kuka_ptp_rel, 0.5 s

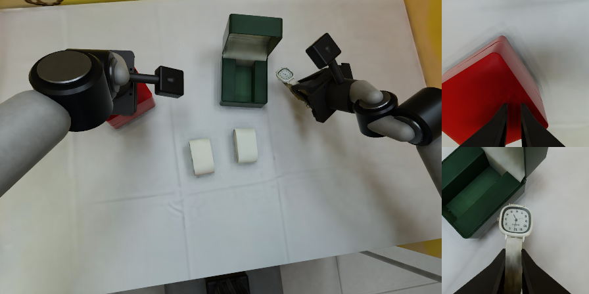R joints 4 42 -14 -131 26 65 -12, 438 -137 79, 45 37 -81, 58 -81 -5, 14. L joints -53 52 -70 -101 -10 33 -62, 436 212 97, 0 0 -100, -100 10 0, 12. Camera 262 121 627, 12 -14 -98, -12 -98 13

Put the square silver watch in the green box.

R: PTP_REL {A1 -11.55, A2 -11.58, A3 -13.18, A4 9.76, A5 -4.38, A6 1.40, A7 -0.80}
R: GRIP(7.9)
L: GRIP(11.7)
